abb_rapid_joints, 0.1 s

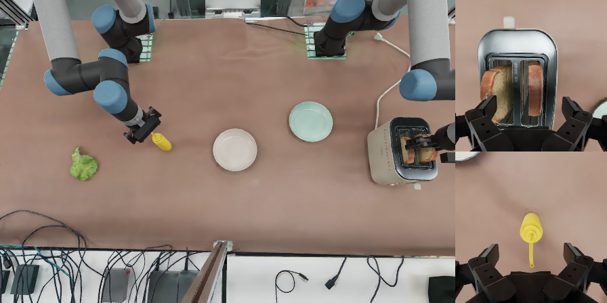R joints -169 -77 98 -110 -90 -38, 526 -289 224, 0 0 -100, 76 -65 0, 85. L joints -180 -70 82 -101 -85 3, 624 676 263, -2 8 -100, -6 -100 -8, 85. Camera 824 43 1046, -25 -4 -97, 1 100 -4
T_ROB_R: MoveAbsJ [-169.2,-77.2,97.6,-110.4,-89.8,-38.5], vmax, fine, tool0;
T_ROB_R: g_MoveTo 84.8;
T_ROB_L: MoveAbsJ [-180.4,-70.1,82.1,-100.7,-85.4,3.1], vmax, fine, tool0;
T_ROB_L: g_MoveTo 84.8;

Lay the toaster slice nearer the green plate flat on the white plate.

T_ROB_R: g_MoveTo 85.0;
T_ROB_L: MoveAbsJ [-181.1,-73.7,87.3,-103.8,-84.9,2.3], vmax, fine, tool0;
T_ROB_L: g_MoveTo 84.9;
